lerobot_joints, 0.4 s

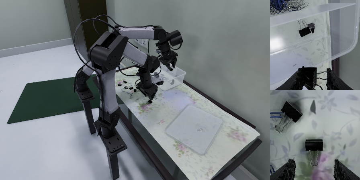R joints 20 91 53 -39 4 13, 294 -105 52, 23 1 -97, 11 -99 1, 45. L joints -27 138 137 -65 -7 -106, 511 -31 142, 42 -7 -91, 89 -15 42, 28. Camera -153 -679 631, 42 69 -59, 85 -52 0
{"right_j1.pos": 20.2, "right_j2.pos": 91.3, "right_j3.pos": 53.4, "right_j4.pos": -39.3, "right_j5.pos": 3.6, "right_j6.pos": 12.8, "right_grip.pos": 47, "left_j1.pos": -26.6, "left_j2.pos": 137.7, "left_j3.pos": 136.9, "left_j4.pos": -65.1, "left_j5.pos": -6.9, "left_j6.pos": -105.7, "left_grip.pos": 30}

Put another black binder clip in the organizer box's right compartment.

{"right_j1.pos": 20.2, "right_j2.pos": 91.1, "right_j3.pos": 53.2, "right_j4.pos": -39.0, "right_j5.pos": 3.4, "right_j6.pos": 13.0, "right_grip.pos": 48, "left_j1.pos": -26.5, "left_j2.pos": 148.0, "left_j3.pos": 141.4, "left_j4.pos": -67.4, "left_j5.pos": -8.3, "left_j6.pos": -107.1, "left_grip.pos": 0}
